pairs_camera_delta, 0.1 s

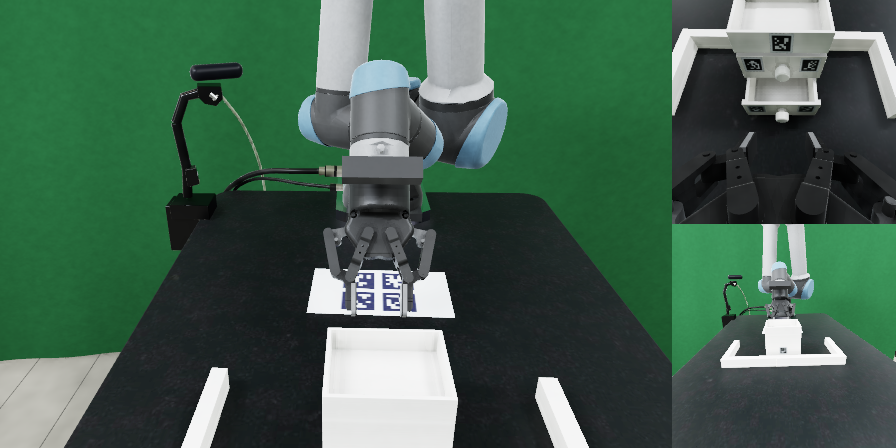R 51 94 664, -2 97 -23, -100 -1 3, 50. Camera 444, 0 -91 -42

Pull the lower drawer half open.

done
